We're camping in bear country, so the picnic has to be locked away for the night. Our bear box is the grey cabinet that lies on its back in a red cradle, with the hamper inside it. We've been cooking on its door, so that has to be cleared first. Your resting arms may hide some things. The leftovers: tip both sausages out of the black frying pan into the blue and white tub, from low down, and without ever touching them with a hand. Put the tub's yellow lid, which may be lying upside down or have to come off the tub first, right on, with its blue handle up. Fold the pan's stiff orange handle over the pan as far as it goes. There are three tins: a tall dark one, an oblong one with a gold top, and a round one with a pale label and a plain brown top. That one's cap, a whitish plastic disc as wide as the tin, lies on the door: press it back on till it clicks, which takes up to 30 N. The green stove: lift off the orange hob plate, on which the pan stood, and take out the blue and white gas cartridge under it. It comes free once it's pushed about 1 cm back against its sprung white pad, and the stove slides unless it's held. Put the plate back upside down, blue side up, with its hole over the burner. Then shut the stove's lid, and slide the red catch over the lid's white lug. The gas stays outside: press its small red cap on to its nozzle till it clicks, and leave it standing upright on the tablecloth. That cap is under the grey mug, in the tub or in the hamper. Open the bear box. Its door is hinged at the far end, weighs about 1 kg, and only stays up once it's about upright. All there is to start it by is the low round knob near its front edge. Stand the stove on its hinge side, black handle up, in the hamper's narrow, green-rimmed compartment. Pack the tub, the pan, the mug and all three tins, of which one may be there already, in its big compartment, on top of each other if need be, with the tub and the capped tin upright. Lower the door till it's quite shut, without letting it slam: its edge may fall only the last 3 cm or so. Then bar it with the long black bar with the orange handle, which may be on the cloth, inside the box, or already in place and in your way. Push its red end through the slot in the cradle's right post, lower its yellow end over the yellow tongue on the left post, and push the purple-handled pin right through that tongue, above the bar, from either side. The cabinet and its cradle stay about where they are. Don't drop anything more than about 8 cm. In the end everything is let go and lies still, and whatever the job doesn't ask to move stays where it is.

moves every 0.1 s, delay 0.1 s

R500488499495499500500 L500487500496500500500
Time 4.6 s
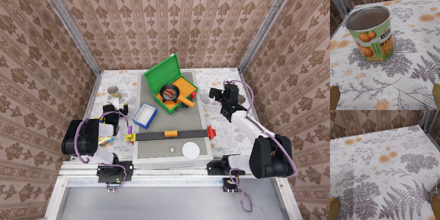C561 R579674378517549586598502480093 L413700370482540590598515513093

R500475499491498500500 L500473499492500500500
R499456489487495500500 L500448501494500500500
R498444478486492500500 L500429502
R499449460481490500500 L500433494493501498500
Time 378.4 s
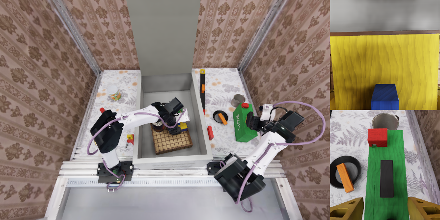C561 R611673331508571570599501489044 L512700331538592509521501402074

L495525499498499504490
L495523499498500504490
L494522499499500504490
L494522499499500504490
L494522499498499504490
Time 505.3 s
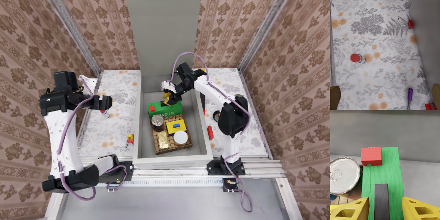C561 R492669359424564486484504599034 L418641339507582557599501487092

R536463514500520496506
R536462513500521496506
R533467511500519496500
R536466513500520497505
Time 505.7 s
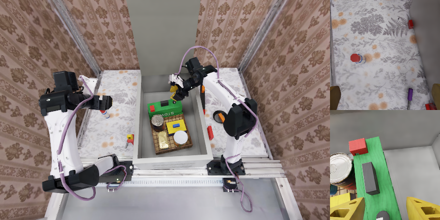C561 R502663364425566498503507600042 L418641339507582557599501487092

R537465515500521496505
R533467513500519497500
R536466513501521497506
R540467511501522496506
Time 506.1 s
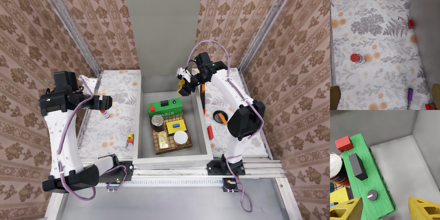C561 R512658369427568509520509598048 L418641339507582557599501487092

R535470509501519497500
R538472510501521496505
R542475510501522496505
R535477507501519497500
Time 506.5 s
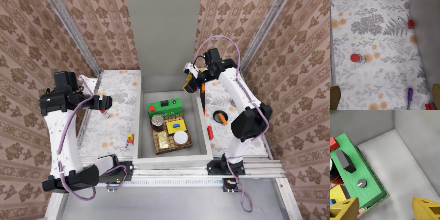C561 R522654374431570520537511592055 L418641339507582557599501487092

R540479507502521496505
R543483506501522496505
R537486504501519496500
R541493504501520496505
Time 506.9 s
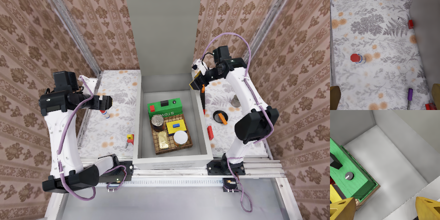C561 R532652377438572530553511584061 L418641339507582557599501487092

R542499504501521496505
R538498505502519496500
R541497508504520496500
R542498509505521496500
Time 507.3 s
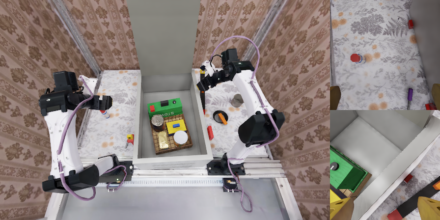C561 R543655377445576536567513573065 L418641339507582557599501487092

R541500507504520496500
R543502507505520495528
R543504507505520495528
R543506506505520495514
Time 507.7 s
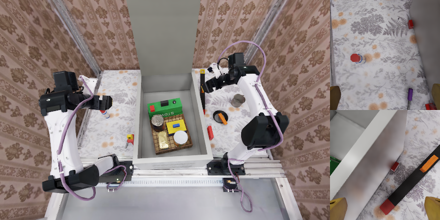C561 R554661377454578542578514561086 L418641339507582557599501487092

R545505507505521494500
R546505508505521494500
R546504508505520494500
R547505507505521494500
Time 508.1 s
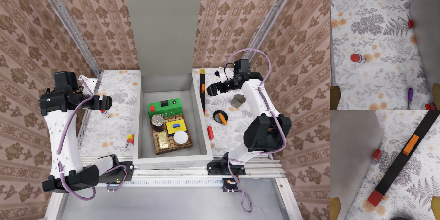C561 R566668377464581546588513546093 L418641339507582557599501487092

R547506507505521494500
R546505506505520493500
R547504507505521493500
R548505507505521493500
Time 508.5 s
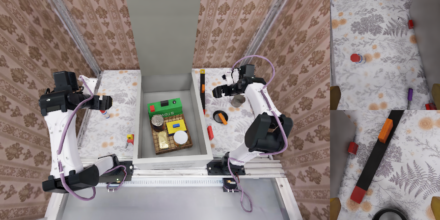C561 R578676377474584548595512530093 L418641339507582557599501487092

R547506507504521493500
R548508506504521493500
R549510507503521492500
R549513507502521493500
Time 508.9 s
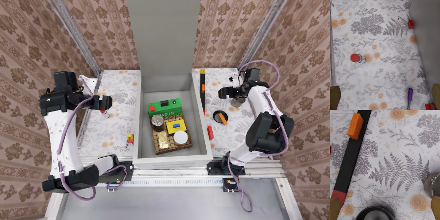C561 R590681377485585551599509513093 L418641339507582557599501487092

R549515507501521493500
R546518506500519494500
R542517505499518494500
R537513505500515494500
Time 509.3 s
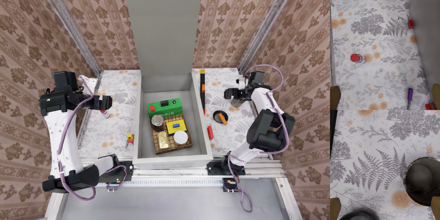C561 R602686377496586551600506497093 L418641339507582557599501487092

R530508505501512494500
R527506504501511495500
R525506503501510495500
R524506503500510495500
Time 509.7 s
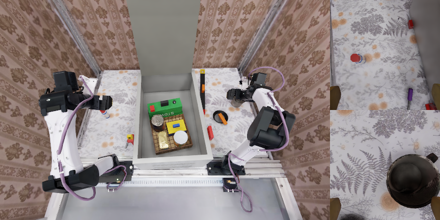C561 R607690378501587550599505490093 L418641339507582557599501487092

R523506503500509495500
R521505503500508495500
R522504503501508495500
R522503504501508495500
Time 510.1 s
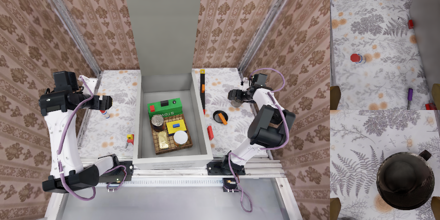C561 R610692377503587549599504486093 L418641339507582557599501487092

R520502504501508495500
R518501503501507496500
R516499504501506496500
R515498504502506496500
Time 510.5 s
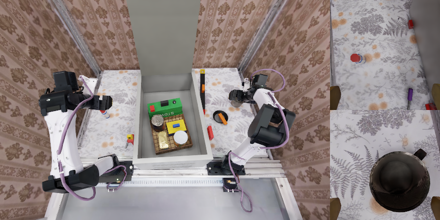C561 R612693377504588548599504483093 L418641339507582557599501487092

R514498504502505495500
R514497504502505495500
R512498503501504496500
R508499502501503497500
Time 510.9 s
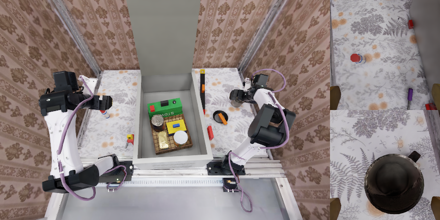C561 R614693378507587548598502481093 L418641339507582557599501487092

R505499502
R502498502
R500498501
hold
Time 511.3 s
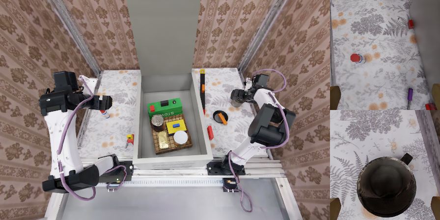C561 R616693378510587549598500479093 L418641339507582557599501487092

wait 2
R499502503
R499505505502499500500
R500512506
R500518506
R498518503
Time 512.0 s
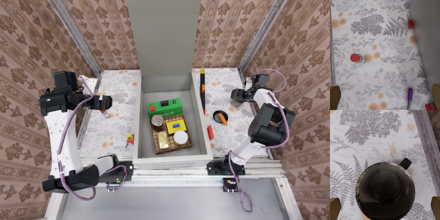C561 R616694380511585551598500479093 L418641339507582557599501487092

R498518502
R498516502
R498514501
R497515500498499502500
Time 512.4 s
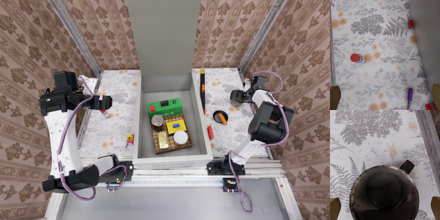C561 R617698381511585551598500479093 L418641339507582557599501487092

R497514500
R497514501
R498511501
R498511501
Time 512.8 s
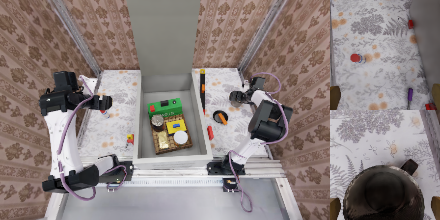C561 R617701381511586550598500479093 L418641339507582557599501487092

R498512501
R497511500
R497510498
R496508497
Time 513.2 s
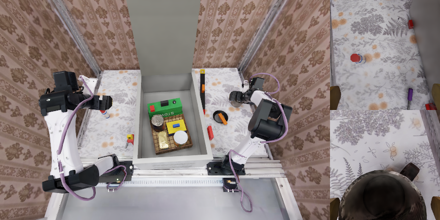C561 R618702382511586550598500479093 L418641339507582557599501487092

R496507497
R496507496
R496508496
R496507497
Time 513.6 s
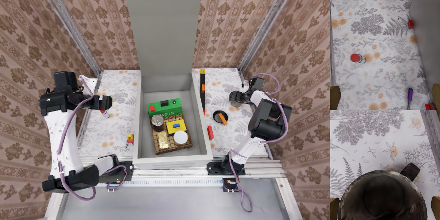C561 R617703382511586550598500479093 L418641339507582557599501487092

R497504498
R498502500
hold
hold
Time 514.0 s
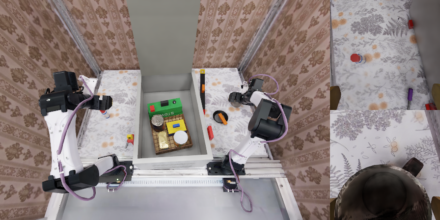C561 R617704381511586549598500479093 L418641339507582557599501487092

hold
R499500500500499500460
R499500500500499500460
R499500500500499500460
R499500500500499500460
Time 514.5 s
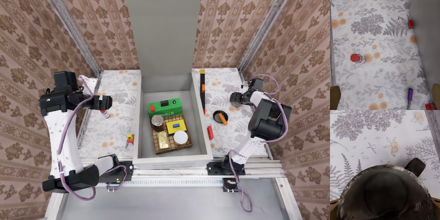C561 R617704381511586549598500479076 L418641339507582557599501487092

R499500500500499500460
R499491500498499501490
R499483499497500502490
R498468499497498501490
R498455499499496501490
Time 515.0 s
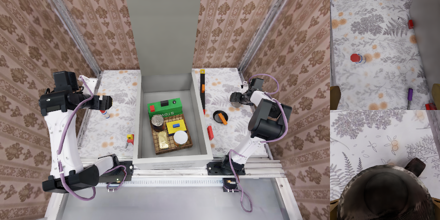C561 R617703381510587548598501479076 L418641339507582557599501487092

R483445493501489500490
R467438484502483500490
R456430477503478499490
R465439484504483499490
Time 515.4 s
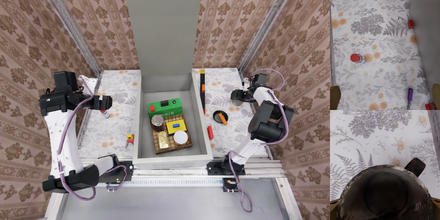C561 R613694379504589546599502487076 L418641339507582557599501487092

R462441484504481499490
R459443481503480499490
R452438476503476499490
R447429474505474499490
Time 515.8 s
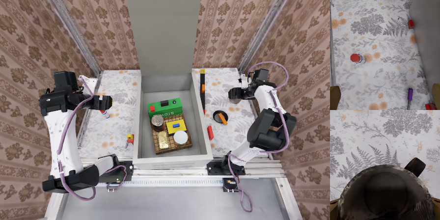C561 R602681375496588548600502504076 L418641339507582557599501487092

R461442480506481499490
R461446476505481500490
R456450472503480500490
R448444468504476500490
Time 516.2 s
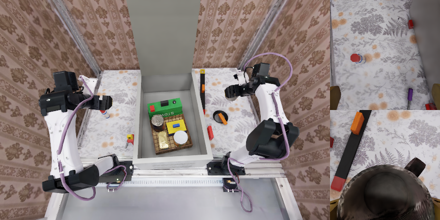C561 R590668371487586549597501524076 L418641339507582557599501487092

R447443467506476500490
R452448466506478501490
R457456466505481501490
R457462467504482501490
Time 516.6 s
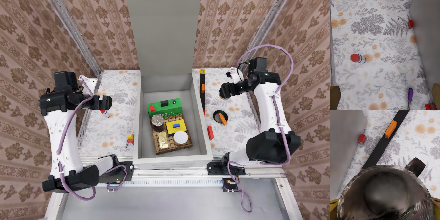C561 R576656365476584548590501544076 L418641339507582557599501487092

R457463466505482501490
R458462466506482501490
R458462465507482501490
R458463465507482502490
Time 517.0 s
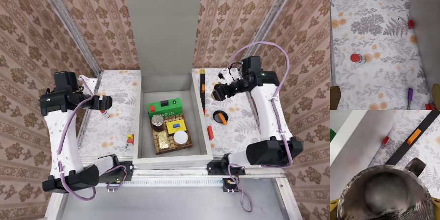C561 R563650359467584544581500559076 L418641339507582557599501487092

R459466464506482502490
R460468464506483502490
R460469463506484502490
R461470463507484503490
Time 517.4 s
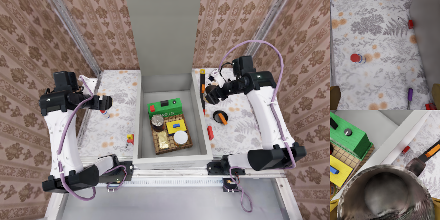C561 R549645352459582540569499573076 L418641339507582557599501487092

R462472463507485503490
R464475464506487503490
R464477465506488503490
R478480474505494503490
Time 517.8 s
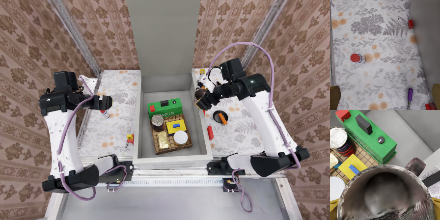C561 R535642343451580533553498585076 L418641339507582557599501487092

R481484477505496502490
R479488478505496502490
R471491474505494501490
R468497474505494501490
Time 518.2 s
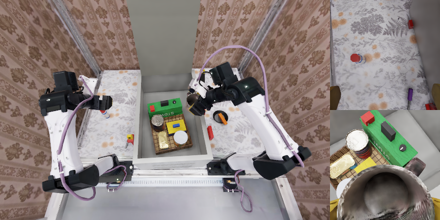C561 R525642335447580527544498590076 L418641339507582557599501487092

R470500478505497502490
R472502481505499502490
R473503484505501502490
R474504485504501503490
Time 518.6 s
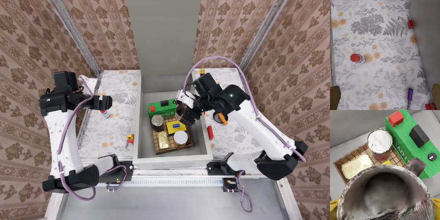C561 R513648326447582520534499594076 L418641339507582557599501487092

R474507487504502502490
R474511488503503502490
R472513489502503502490
R472517491501504501490
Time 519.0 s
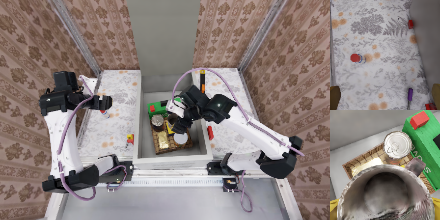C561 R504654318447583516529500596076 L418641339507582557599501487092

R470519492501503500490
R470519492501503500490
R471516493502502501490
R479508497503503502490
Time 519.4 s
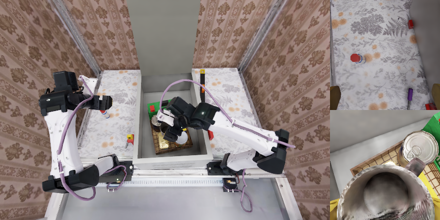C561 R495664312450586512527502596076 L418641339507582557599501487092

R485507500503504503490
R489507502503504503490
R490509502503503502490
R490507502503502502490
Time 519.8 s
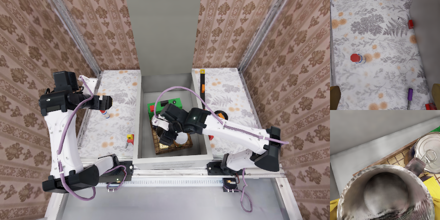C561 R491670310451587511527503596076 L418641339507582557599501487092

R491504502503502502490
R493499503503503502490
R495499504503503502490
R496500504503503502490
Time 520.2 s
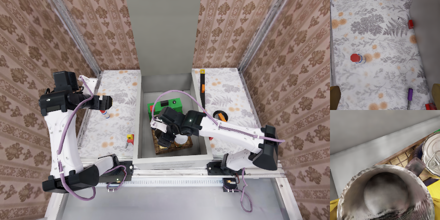C561 R489674309452587510526503596076 L418641339507582557599501487092

R498502504503502501490
R498503504503502501490
R497501504503502501490
R498499504503502501490
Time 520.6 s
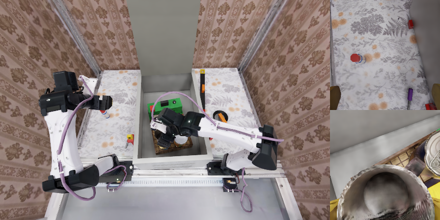C561 R489676309452587510527503596076 L418641339507582557599501487092

R497495504503502502490
R498494504503502502490
R498494504503502502490
R499494504503502502490
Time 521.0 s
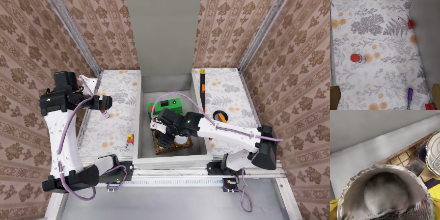C561 R489677309452587510527503596076 L418641339507582557599501487092

R499495503503502501490
R500495502502502501490
R500495501
R500496501
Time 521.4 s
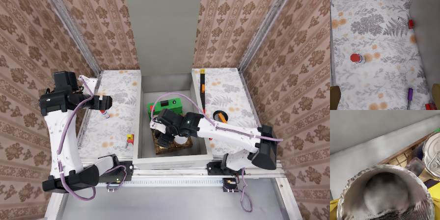C561 R488677310452587513528501596076 L418641339507582557599501487092

R500496501
R500496500
R500496500
R500496500
R500496500
R500496500
R500496500
R500497500
R500497500
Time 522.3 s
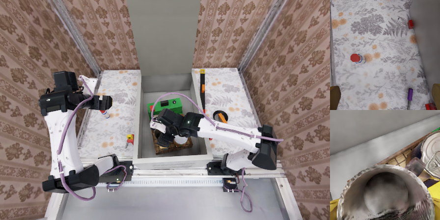C561 R489676310452587513529501596076 L418641339507582557599501487092

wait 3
R499502500
R499505501501500501490
R499509501
R500513500
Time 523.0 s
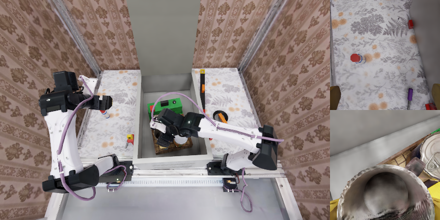C561 R488676310451586514529501596076 L418641339507582557599501487092

R501516500
R500516500
R499517500
R499517501
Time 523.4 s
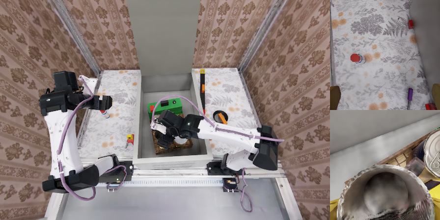C561 R488679310451586514529501596076 L418641339507582557599501487092

R499516500
R499515500
R499515501
R500516500
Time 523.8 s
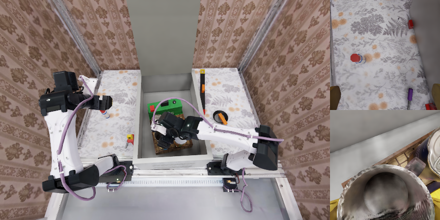C561 R488682310450586514529501596076 L418641339507582557599501487092

R500515500
R500515500
R500515500499500498490
R500514500
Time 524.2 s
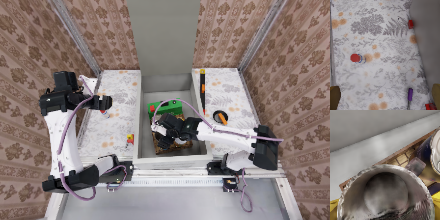C561 R488684310449585515529501596076 L418641339507582557599501487092

R501513500499500497490
R501513499499500497490
R502513499499500497490
R502514499499500497490
R502513499499500497490
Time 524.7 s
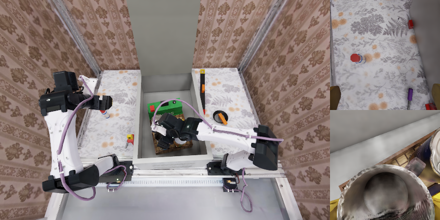C561 R488684310449585515529501596076 L418641339507582557599501487092

R501512499499500497490
R500510500
R500508500
R501505500
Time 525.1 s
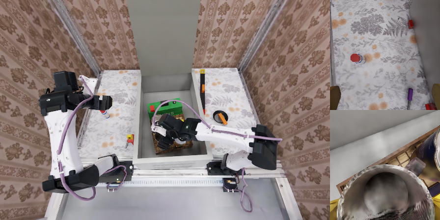C561 R488687310451586514529501596076 L418641339507582557599501487092

hold
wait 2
R500499499
R500497498
R500498498500500500514
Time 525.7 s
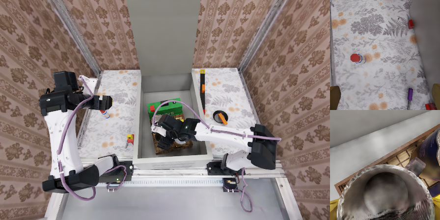C561 R488687310451586514529501596076 L418641339507582557599501487092

R501498499500500500513
R501498500500500500511
R501498500
R501498500
